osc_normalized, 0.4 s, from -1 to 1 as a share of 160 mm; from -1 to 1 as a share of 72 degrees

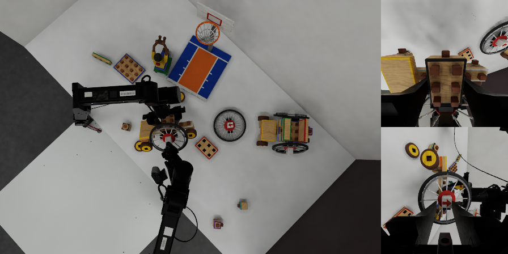R 210 -102 230, 35 72 -60, 25 55 80, 35. L 269 -30 174, -18 -49 -86, 80 -58 16, 63. Camera 244 -179 1233, 8 7 -99, 71 -70 0

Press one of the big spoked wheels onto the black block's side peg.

[0.003, -0.004, 0.005, 0.010, -0.003, 0.001, 0.19, -0.005, 0.000, 0.002, -0.008, 0.001, -0.003, 0.49]
